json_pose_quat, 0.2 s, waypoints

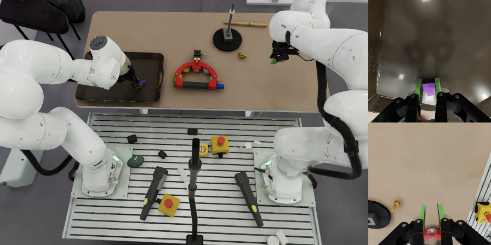R 412 -342 151, -1 9 -100, -99 -11 0, 26. L 351 264 18, 13 -23 -97, 87 49 0, 26. Camera -313 9 1073, 41 2 -91, 4 -100 -1
{"right": {"position": [0.412, -0.342, 0.151], "rotation": [0.028, -0.743, 0.668, 0.034], "gripper": 0.026}, "left": {"position": [0.351, 0.264, 0.018], "rotation": [0.113, 0.499, 0.856, -0.068], "gripper": 0.026}}

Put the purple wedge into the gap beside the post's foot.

{"right": {"rotation": [0.028, -0.742, 0.669, 0.034]}, "left": {"position": [0.351, 0.264, 0.033], "rotation": [0.111, 0.501, 0.856, -0.066], "gripper": 0.000}}
